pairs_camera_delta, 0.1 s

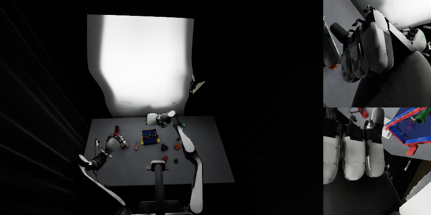R -56 144 1208, -4 67 74, 99 14 -7, 90, tips 25 135 75, 29 18 84, 25 75 10, 40 75 -2, 55 74 -17. L -390 264 1160, 1 19 98, 74 -67 12, 47, tips 33 -110 72, 34 -38 74, 16 -73 11, 30 -72 -4, 44 -72 -18. Camera 1192, 3 -62 -79

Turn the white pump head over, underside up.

R: position x=+0 y=+0 z=+0 grip=+5 thumb thumb_x=+0 thumb_y=-1 thumb_z=+0 index index_x=+0 index_y=+1 index_z=+0 | L: position x=+0 y=+6 z=+7 rotation rx=+0.7 ry=-0.1 rz=-1.1 grip=+6 thumb thumb_x=+0 thumb_y=+1 thumb_z=+0 index index_x=+0 index_y=-1 index_z=+0
